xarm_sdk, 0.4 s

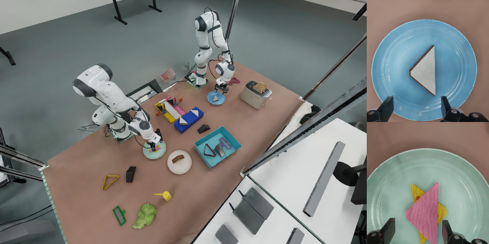R 323 -413 42, 0 -1 -100, 93 -37 0, 65. L 322 473 92, -13 4 -99, -89 -44 10, 65. Camera 871 -572 1204, -40 38 -83, 68 73 0
right.set_servo_cartesian([322.8, -412.9, 42.0, 179.9, 0.5, 68.5])
right.set_gripper_position(653)
left.set_servo_cartesian([321.7, 472.8, 91.9, 174.3, 5.0, -64.2])
left.set_gripper_position(656)

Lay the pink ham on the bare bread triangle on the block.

right.set_servo_cartesian([324.2, -407.2, 25.2, 180.1, 0.1, 68.6])
right.set_gripper_position(656)
left.set_servo_cartesian([321.6, 472.5, 91.6, 174.3, 5.0, -64.2])
left.set_gripper_position(654)
